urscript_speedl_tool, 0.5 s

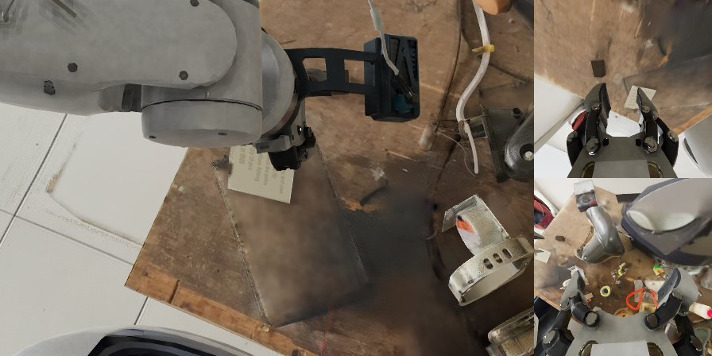R 355 481 137, -7 59 80, 100 1 8, 126. L -5 647 232, 27 95 17, 2 17 -99, 46. Camera 705, -6 96 26, 100 7 0

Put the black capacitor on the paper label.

speedl(in_tool([0.000, 0.000, 0.000, 0.00, 0.00, 0.00]), a=5) # right
rq_move(0) # right
speedl(in_tool([0.036, -0.089, 0.044, -0.30, 0.05, -0.02]), a=5) # left
rq_move(155) # left
